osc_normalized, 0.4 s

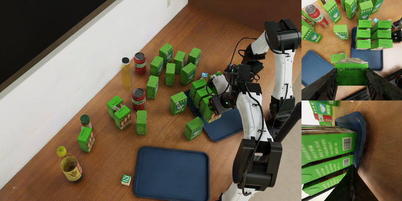R 251 -304 20, 34 81 -48, -17 -44 -88, 0. L 228 -65 207, 44 -20 -87, -44 -90 -1, 54. Camera 78 580 1101, 33 -47 -82, -82 -58 0

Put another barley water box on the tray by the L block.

[0.000, 0.000, 0.000, 0.000, 0.000, 0.000, 1.00, -0.213, -0.516, -0.305, -0.001, 0.003, -0.121, 0.39]
